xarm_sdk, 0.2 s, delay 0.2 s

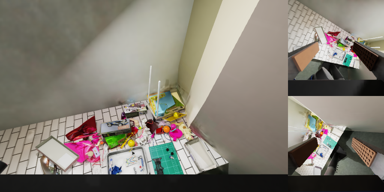R 253 -515 840, 29 -1 -96, -67 -71 -20, 75. L 245 525 836, 49 0 -87, 58 -75 33, 75. Base. Camera 22 -1 1214, 66 0 -75, 0 -100 0
right.set_servo_cartesian([253.3, -515.2, 840.2, -168.4, -12.0, -45.9])
right.set_gripper_position(850)
left.set_servo_cartesian([245.0, 525.3, 835.5, 159.3, -21.7, 45.7])
left.set_gripper_position(847)
base.move(0.0, 0.0, 0.0)

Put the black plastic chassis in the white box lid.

right.set_servo_cartesian([253.2, -515.3, 840.1, -168.5, -12.0, -45.9])
left.set_servo_cartesian([245.1, 525.3, 835.7, 159.3, -21.7, 45.7])
base.move(18.2, 8.7, -0.3)
